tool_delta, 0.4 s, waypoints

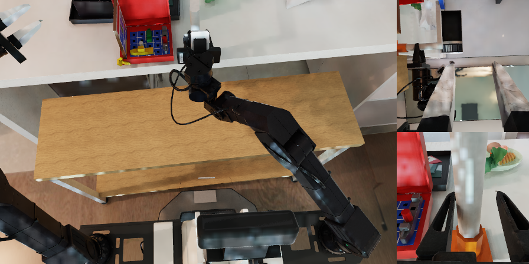R 0 602 538, -4 0 100, 100 0 4, 45. L -340 435 432, 71 -2 70, -1 -100 -2, 37. Camera 705, 0 93 38, 100 0 0

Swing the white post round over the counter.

R499498465501500499501 L500500500500500500501
